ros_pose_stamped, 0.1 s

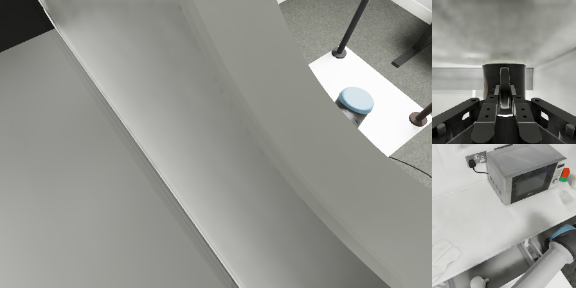R 331 -528 -136, 0 94 -33, -100 0 0, 13. Camera 741 184 1037, -28 -37 -89, -80 60 0
pose: {position: {x: 0.3307, y: -0.5283, z: -0.1357}, orientation: {x: -0.577, y: 0.577, z: 0.408, w: 0.410}}
gripper: {position: 0.0125}

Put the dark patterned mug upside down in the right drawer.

pose: {position: {x: 0.3307, y: -0.5266, z: -0.1371}, orientation: {x: -0.578, y: 0.576, z: 0.409, w: 0.409}}
gripper: {position: 0.0003}
